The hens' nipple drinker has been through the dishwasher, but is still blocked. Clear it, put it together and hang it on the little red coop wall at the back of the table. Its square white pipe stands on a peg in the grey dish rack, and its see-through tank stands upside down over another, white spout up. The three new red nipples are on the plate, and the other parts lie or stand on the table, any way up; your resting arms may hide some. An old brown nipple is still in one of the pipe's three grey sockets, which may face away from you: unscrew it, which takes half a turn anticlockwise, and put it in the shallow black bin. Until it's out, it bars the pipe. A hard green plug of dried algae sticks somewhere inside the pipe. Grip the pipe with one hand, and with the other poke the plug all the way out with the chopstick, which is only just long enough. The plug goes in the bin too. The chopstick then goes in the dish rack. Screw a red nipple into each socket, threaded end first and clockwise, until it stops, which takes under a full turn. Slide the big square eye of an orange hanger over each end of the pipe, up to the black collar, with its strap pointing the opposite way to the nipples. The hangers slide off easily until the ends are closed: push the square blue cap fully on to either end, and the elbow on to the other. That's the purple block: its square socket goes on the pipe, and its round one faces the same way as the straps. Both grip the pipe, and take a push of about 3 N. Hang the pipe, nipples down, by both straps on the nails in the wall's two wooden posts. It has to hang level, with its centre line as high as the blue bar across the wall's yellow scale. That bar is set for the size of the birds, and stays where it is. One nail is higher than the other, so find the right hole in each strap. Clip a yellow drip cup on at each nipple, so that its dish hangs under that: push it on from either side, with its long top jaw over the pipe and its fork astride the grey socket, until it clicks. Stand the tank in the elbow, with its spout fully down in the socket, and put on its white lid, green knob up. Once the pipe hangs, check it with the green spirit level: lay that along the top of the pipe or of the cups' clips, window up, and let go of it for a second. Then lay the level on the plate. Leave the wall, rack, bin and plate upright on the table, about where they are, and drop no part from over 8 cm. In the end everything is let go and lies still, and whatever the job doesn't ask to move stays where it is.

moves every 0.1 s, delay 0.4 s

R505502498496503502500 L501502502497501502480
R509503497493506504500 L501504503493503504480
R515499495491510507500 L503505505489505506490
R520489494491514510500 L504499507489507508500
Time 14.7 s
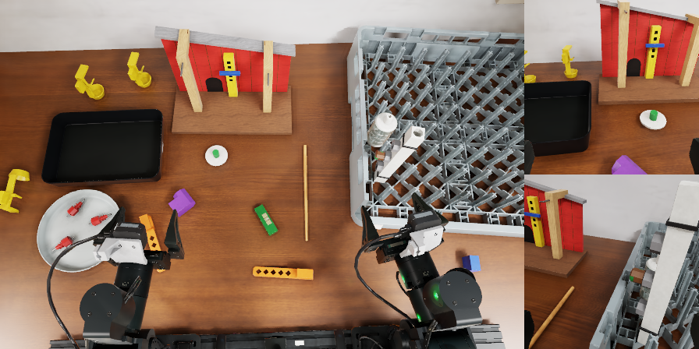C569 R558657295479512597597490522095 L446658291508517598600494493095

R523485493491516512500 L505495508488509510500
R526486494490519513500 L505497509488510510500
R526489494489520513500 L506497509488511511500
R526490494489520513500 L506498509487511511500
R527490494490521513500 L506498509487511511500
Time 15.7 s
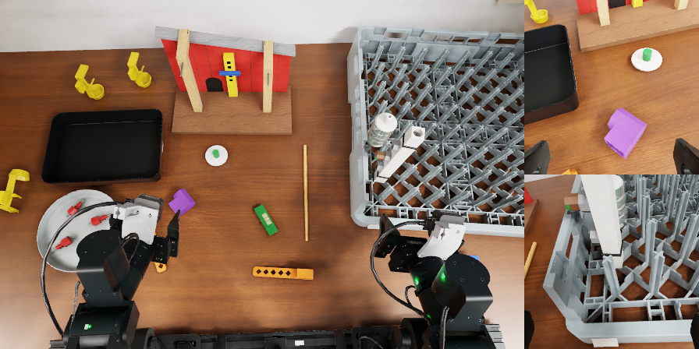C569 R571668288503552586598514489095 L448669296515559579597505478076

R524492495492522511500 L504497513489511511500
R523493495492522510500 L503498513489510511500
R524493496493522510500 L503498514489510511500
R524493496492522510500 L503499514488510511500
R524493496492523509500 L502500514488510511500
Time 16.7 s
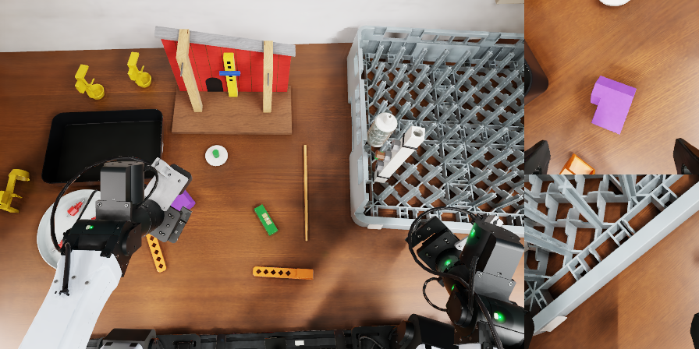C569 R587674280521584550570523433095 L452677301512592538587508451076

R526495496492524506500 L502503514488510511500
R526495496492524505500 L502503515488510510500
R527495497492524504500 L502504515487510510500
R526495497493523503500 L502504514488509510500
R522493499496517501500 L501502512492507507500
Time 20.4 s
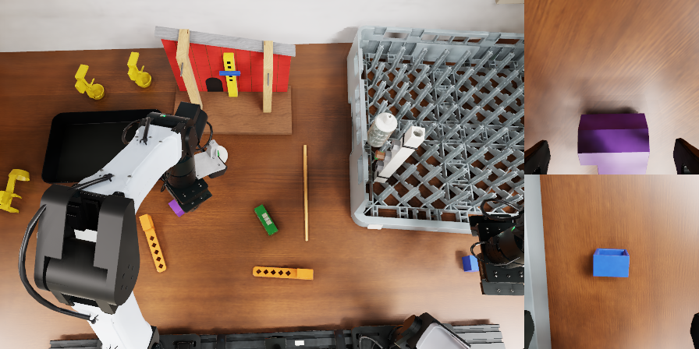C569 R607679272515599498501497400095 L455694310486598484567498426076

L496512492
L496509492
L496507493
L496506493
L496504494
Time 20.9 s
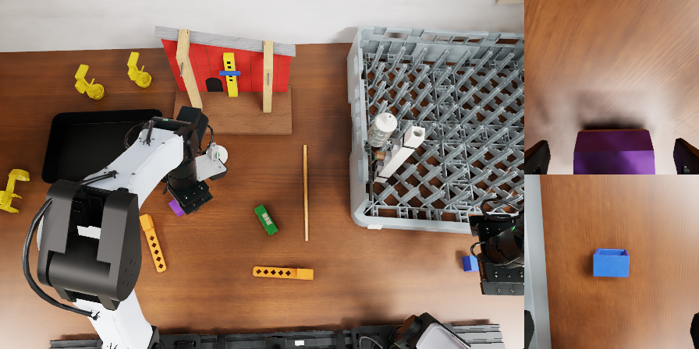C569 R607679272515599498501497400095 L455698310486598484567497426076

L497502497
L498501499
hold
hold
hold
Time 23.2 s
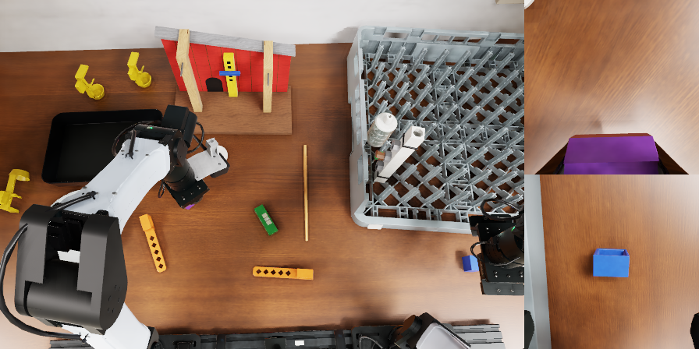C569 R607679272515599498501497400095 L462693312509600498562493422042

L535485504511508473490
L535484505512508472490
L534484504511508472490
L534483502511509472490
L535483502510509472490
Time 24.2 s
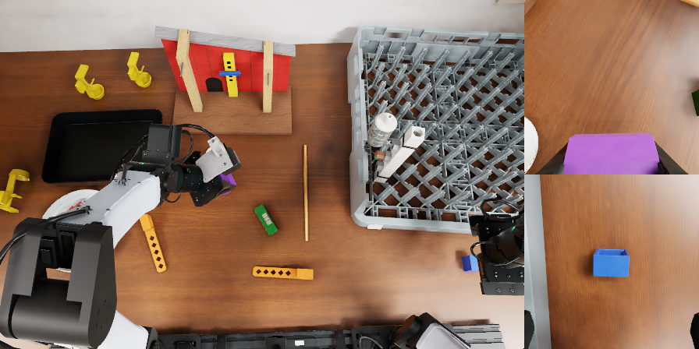C569 R607679272515599498501498400095 L484687321565571526542494410042

L531496490501510475490
L530497489499511477490
L527503486496511480490
L523507486494510483490
L518512486492508488490
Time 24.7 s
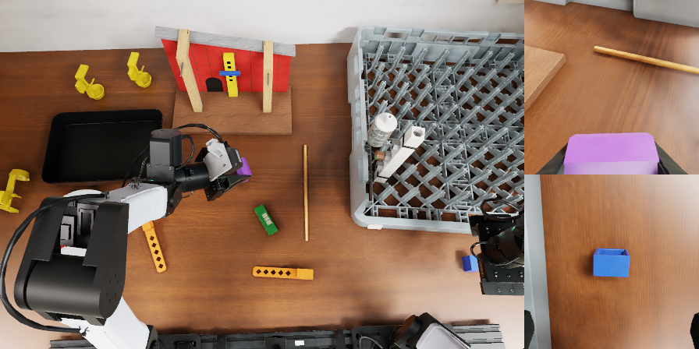C569 R607679272515599498501498400095 L492684325585543532534502406041

L514515487491507492490
L511513489493505495490
L510510491495505496490
L509509491496505497490
L508510491496505498490
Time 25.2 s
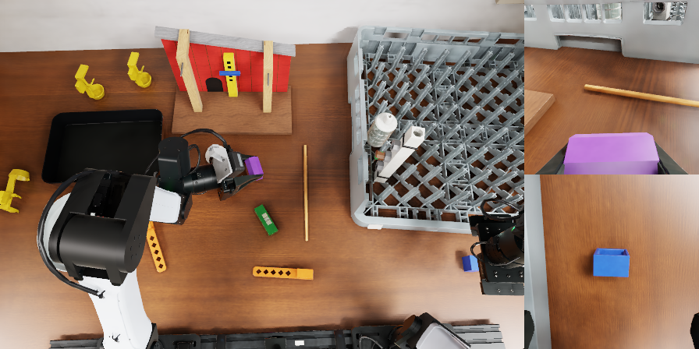C569 R607679272515599498501498400095 L498686325593525527528500404041

L508510493497504498490
L508508494498504498490
L508506494498504498490
L508503494498504498490
L508500494499504498490
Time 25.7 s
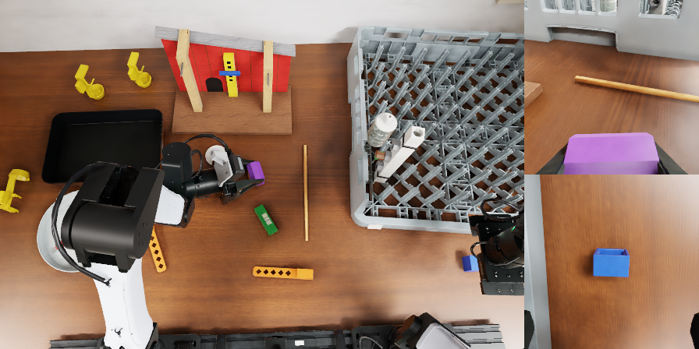C569 R607679272515599498501498400095 L499690324593524526528497404041

L508501494499504499490
L508501494498504499490
L508501494498504499490
L506501495498504499490
L503501498
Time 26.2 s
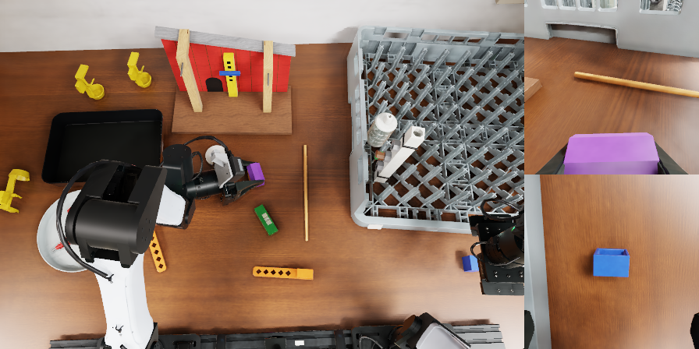C569 R607679272515599498501498400095 L499691324593524526528497404041

hold
L501499502
L501499502
hold
hold
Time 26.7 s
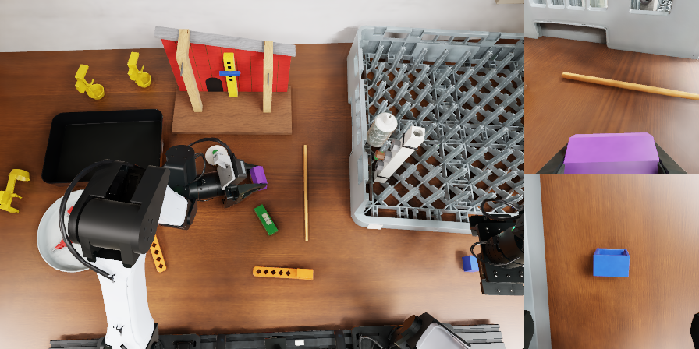C569 R607679272515599498501498400095 L501692322595524522524494403041

hold
hold
R501506500500500500470 L500500500500499500535
R502511500500500500470 L500500500500499500535
R503515500500500500485 L498500500500499500521
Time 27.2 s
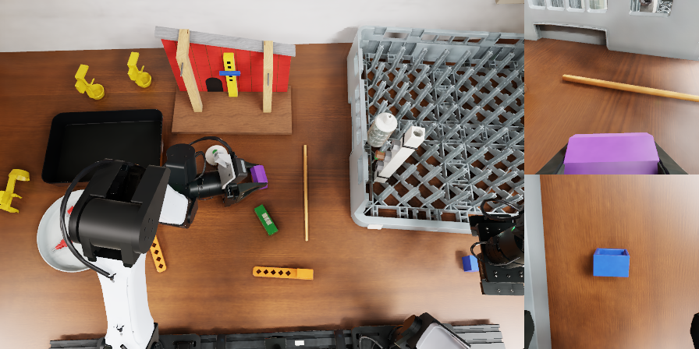C569 R607679272515599498501498400095 L501691323595523522524495403041

R500518497 L496499500
R497517494497499502500 L489496499
R496513494497499502500 L482492497
R496510495498498502500 L472485493502499500500
R496508495 L462475491505498501500
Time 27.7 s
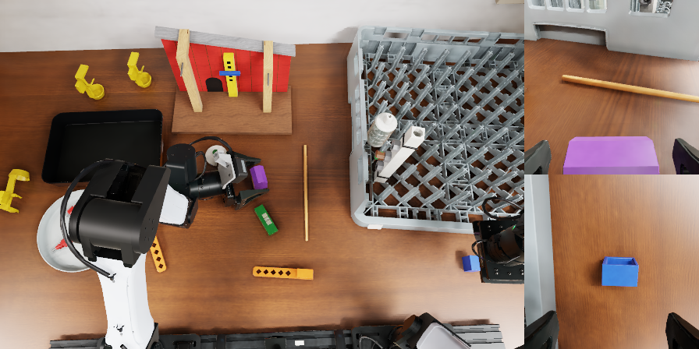C569 R609681273517599500500500400066 L501691322595523522524495403075

R496508495 L471473493508499501500
R495508495 L472471492513499504500
R496506496 L470473487513499507500
R498504498 L474477490514498506500
R499502499 L474474492521497510500
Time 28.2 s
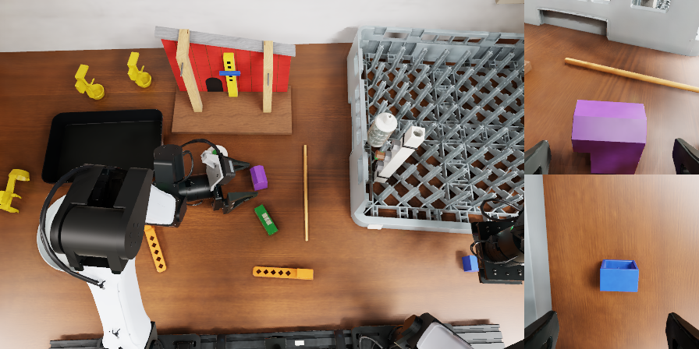C569 R609682273516599499500499400066 L492689320594526522526489404075

L473479486519496515500
L467477484521493519500
L465475488525492522500
L465479487524492524500
L465483486522491525500
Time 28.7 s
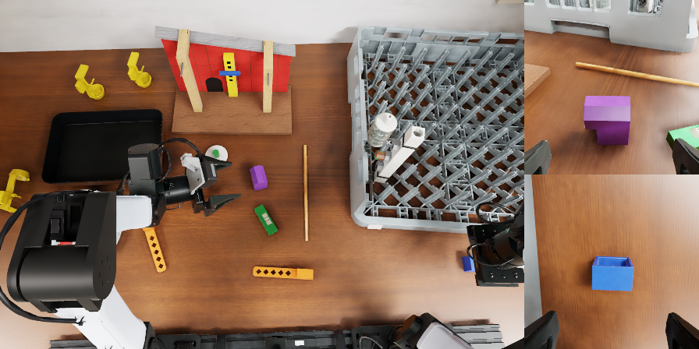C569 R608684272514599498502497400066 L483682315591533526529496404075

L464484486521491525500
L463485485520491525500
L463486484519491525500
L464486484518491525500
L464487484517490525500
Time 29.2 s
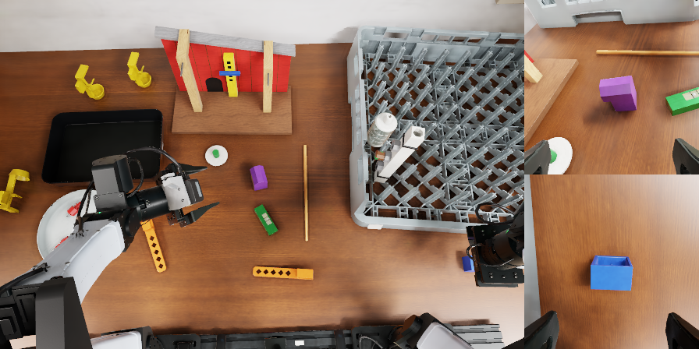C569 R608684272514599498502497400066 L471671308577546544534528410075

L464487483517490525500
L463488483516490524500
L464489483515491524500
L464490482515491524500
L465490481515491524500
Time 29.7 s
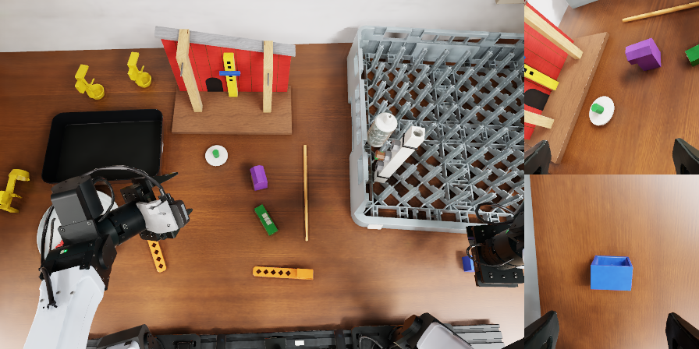C569 R608684272514599498502497400066 L459662302556553563532557424075

L466489481514491524500
L469490483513492523500
L478495487509495517500
L481497489507496515500
L484499489506496512500
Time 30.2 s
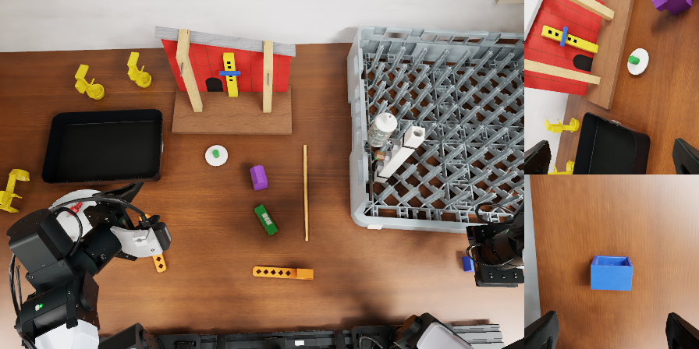C569 R608684272514599498502497400066 L446653294532550580522579442075

L485497489507496512500
L489498490506497510500
L493502493503499506500
L495503493502499505500
L494503493502499504500
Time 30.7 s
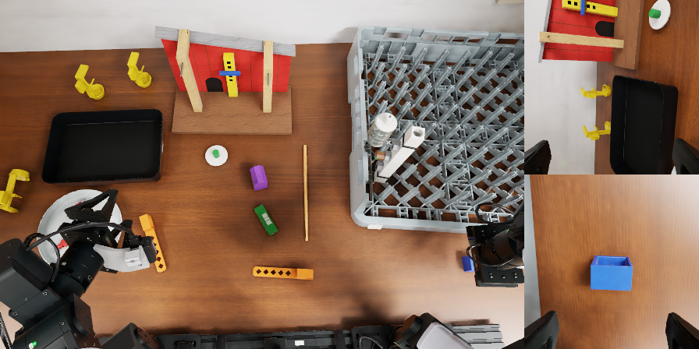C569 R608684272514599498502497400066 L438648290515544588508589454075

L493501493503498505500
L494500494504498505500
L495500494504498506500
L496502495503499504500
L497505496
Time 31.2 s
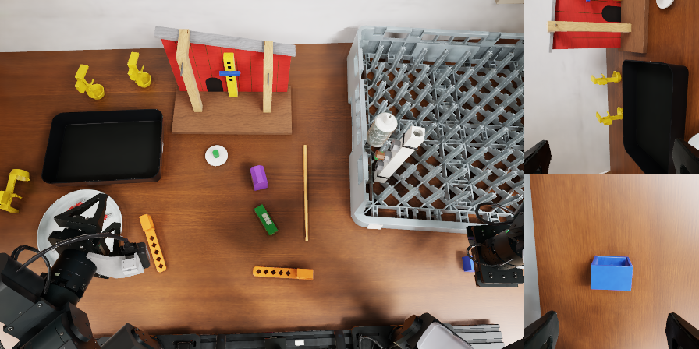C569 R608684272514599498502497400066 L435647288510542590503591458075

L498506497
L499506497
L499507497
L499507497
L500505498
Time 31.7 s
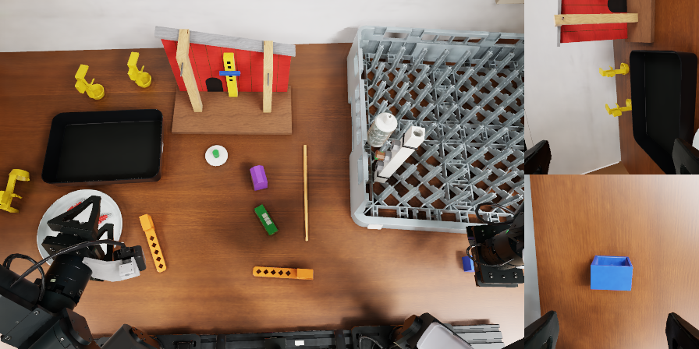C569 R608684272514599498502497400066 L434645287508539592499592461075

L500502499
hold
hold
hold
hold
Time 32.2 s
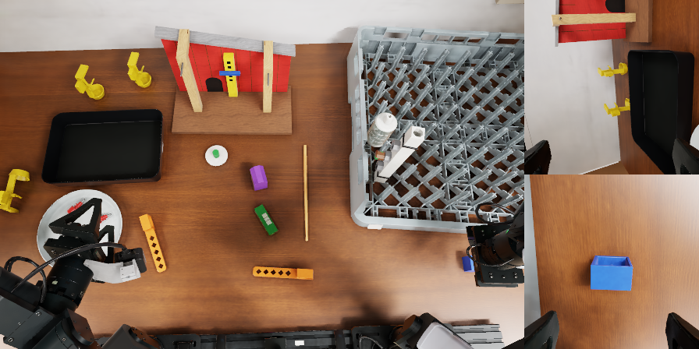C569 R608684272514599498502497400066 L434646287507538592499592461075

R502506499500501500500
R503514497
R503521495499502501500
R502524494498501502500
R501521495497500503500
R499518496497499503500
R499516499498498502500
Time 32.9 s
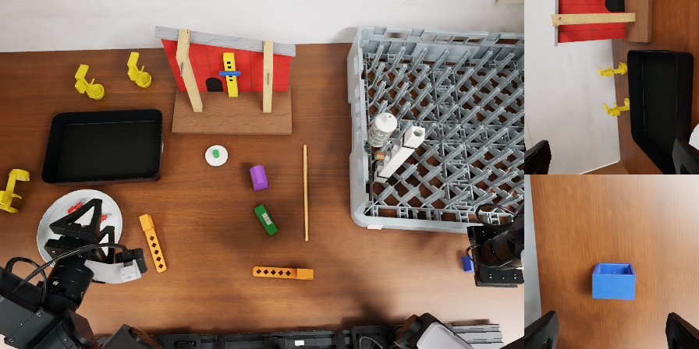C569 R610687272516599500499500400065 L434647287507539592499592461075

R499515500
R499514499498498502500
R499510498498498502500
R498509499498498502500
R498510501498498502500
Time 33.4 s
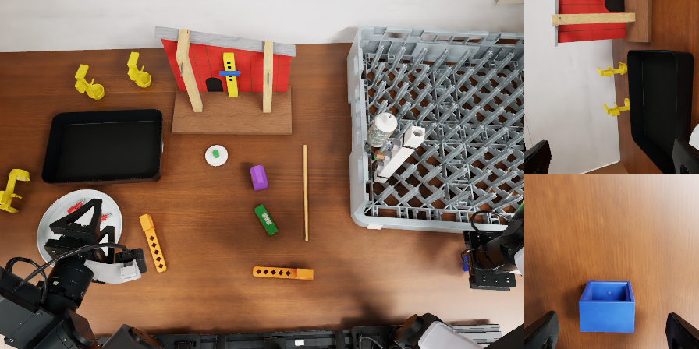C569 R611693271516599499498500400065 L434647287507539592499592461075

R498512502498498502500
R497510501498498502500
R497507500498498502500
R497505500498499502500
R497504500498498501500
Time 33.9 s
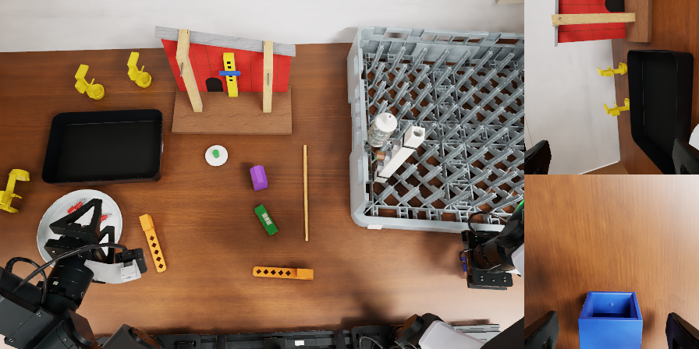C569 R611696272515599499498500400065 L434647287507539592499592461075

R497504501
R498504500
R498503499
R498502500
hold
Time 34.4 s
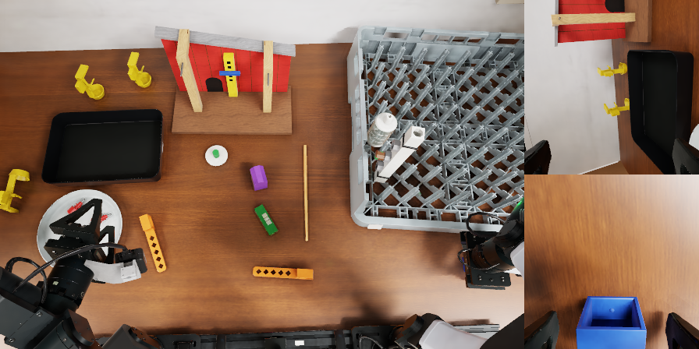C569 R611697272515599499498499400065 L434647287507539592499592461075

hold
hold
hold
hold
hold
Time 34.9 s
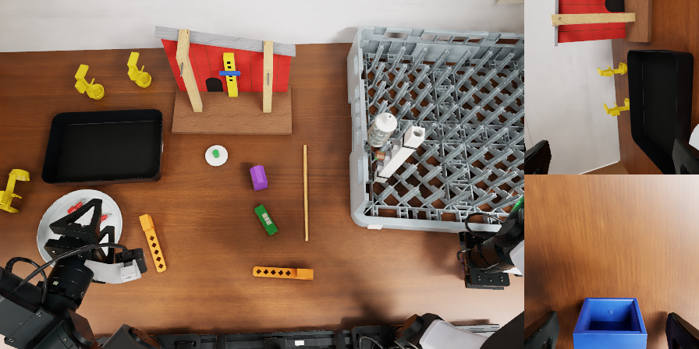C569 R611698272514599498498498400065 L434647287507539592499592461075

hold
R501500499499500500460
R501500499499500500460
R501500499500500500474
R501499500500500500488
R501499500500501500489
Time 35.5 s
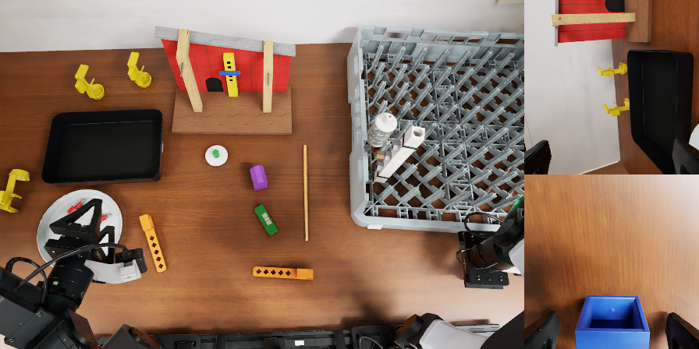C569 R611698272514599498499498400046 L434647287507539592499592461075

R501499500500501500489
R497489501500499500490
R492479501500497499490
R482472506502493498490
R478467514505490496490
R482473515506491496490
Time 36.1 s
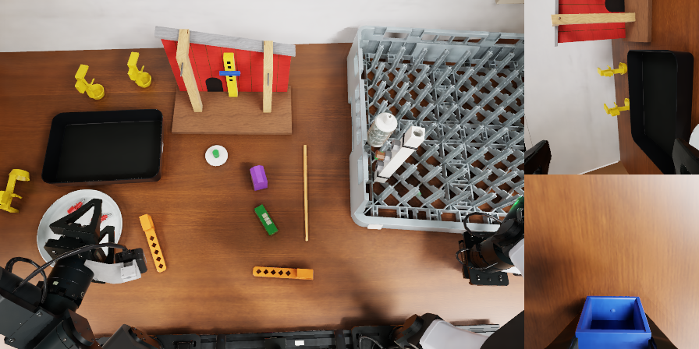C569 R610698272513599497499497400031 L434647287507539592499592461075

R478479514506491497490
R471483513505490498490
R464484512504489498490
R476489508503494499490
R475491506503495499490
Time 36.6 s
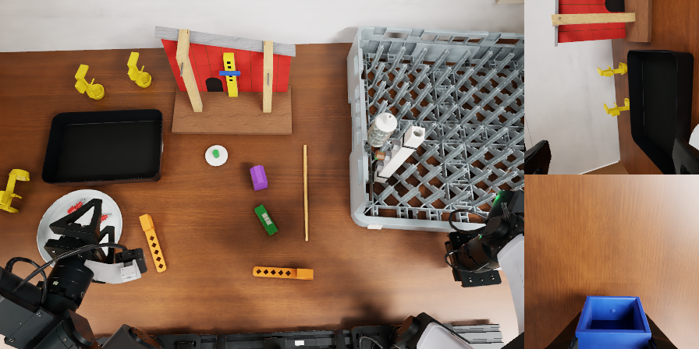C569 R599691271513599496515494401031 L434647287507539592499592461075

R470490506503493499490
R462488508504490500490
R475490506504495500490
R474490507503496500490
R468489508503493500490
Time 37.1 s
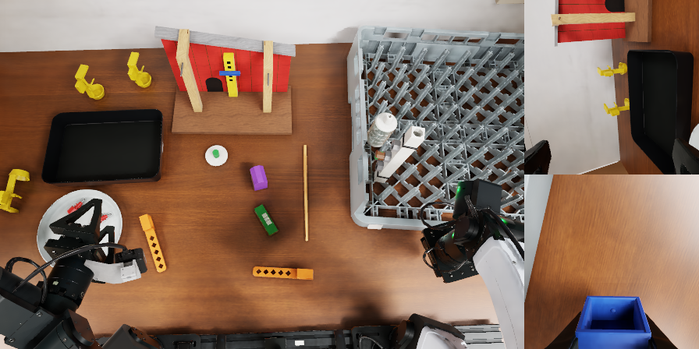C569 R586687274514599500535495406031 L433647287507539592499592461075

R461486511504490500490
R474487512505496500490
R473487511504496500490
R468487510503493500490
R459486512503490501490
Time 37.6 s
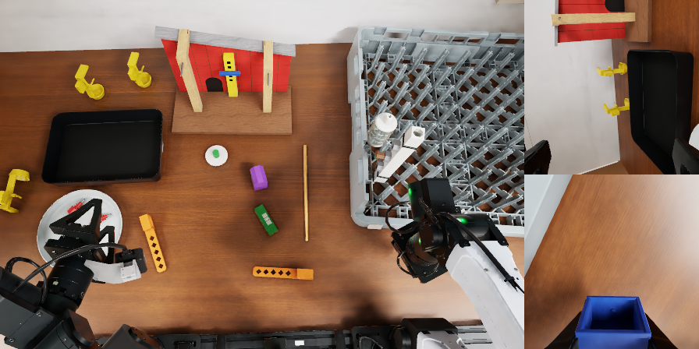C569 R572685275514599502552494415031 L433647287507539592499592461075

R472488510504495501490
R472489509503495501490
R467487509503493501490
R458486511503489502490
R471488509503494502490
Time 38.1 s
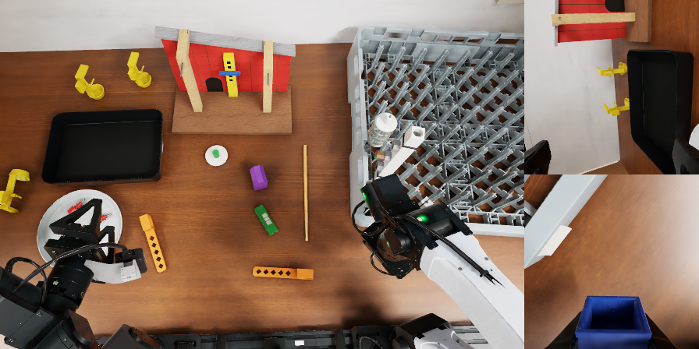C569 R559683277513599505565495424031 L433647287507539592499592461075

R470489508502494501490
R465488509502492501490
R456486511502489502490
R455486510503488502490
R455486509502487502490
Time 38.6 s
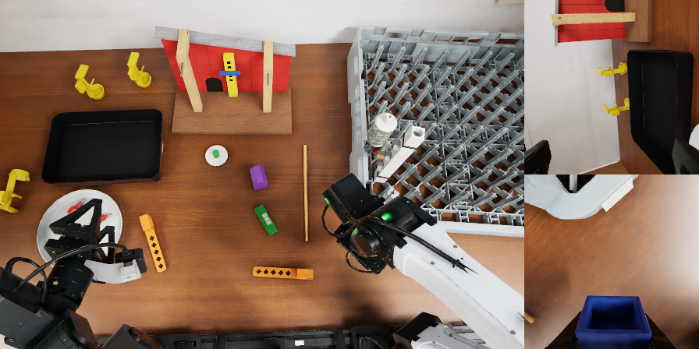C569 R547680279513599507576495435031 L433647287507539592499592461075

R455486508502486501490
R455487510502486501490
R454488510502485502490
R456490510501485501490
R457494512501485501490
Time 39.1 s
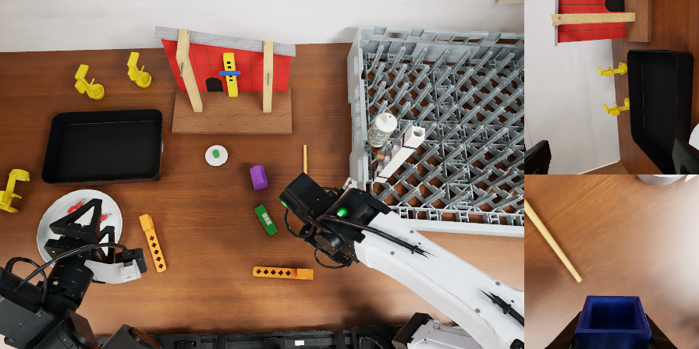C569 R529677282510599511587496451031 L433647287507539592499592461075

R456499514501485501490
R458501515501486501490
R458505517502486502490
R458508520502487503490
R458511521501487502490
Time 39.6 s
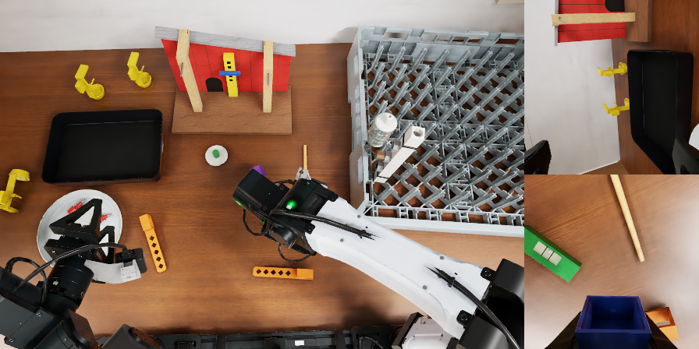C569 R512676285509599512595495469031 L433647287507539592499592461075

R470507514501491502490
R469507514501491502490
R465507516501490503490
R458512520501488503490
R470509513500491502490
